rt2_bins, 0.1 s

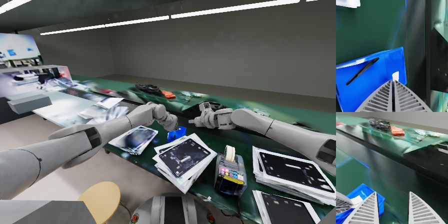R 487 -152 174, 82 19 -53, 23 -97 0, 56. L 488 -35 112, 58 -38 -72, 60 -40 69, 1. Base. Camera -244 25 614, 89 0 -45, 0 -100 -1

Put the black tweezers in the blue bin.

0 128 128 128 129 128 128 134 128 129 127 128 128 128 255 128 128 128
